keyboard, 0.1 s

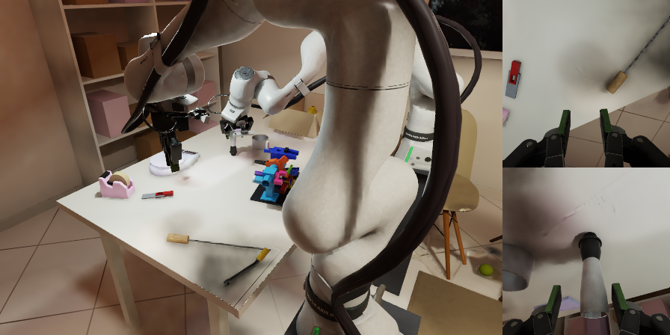R -75 546 1299, -15 88 45, -95 0 -31, 57. L -227 429 809, 0 100 0, 49 0 -87, 33. Camera 642, 0 48 88, 100 1 0

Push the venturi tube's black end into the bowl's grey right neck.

R> x41
